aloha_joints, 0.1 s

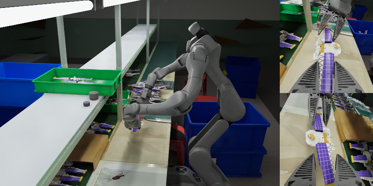R joints -46 -63 -39 -125 7 -28 34, 406 -56 134, 28 58 -77, 96 -11 27, 69. L joints 38 59 38 -100 -22 13 -58, 391 93 134, 2 -74 -68, -99 -11 9, 48. Camera 104 1778 1013, 14 -93 -34, -99 -15 0
[0.672, 1.026, 0.656, -1.737, -0.378, 0.228, -1.006, 0.40, -0.801, -1.091, -0.676, -2.178, 0.118, -0.496, 0.596, 0.57]

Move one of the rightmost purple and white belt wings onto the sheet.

[0.714, 1.034, 0.643, -1.774, -0.393, 0.250, -0.933, 0.04, -0.818, -1.125, -0.646, -2.228, 0.148, -0.518, 0.591, 0.58]
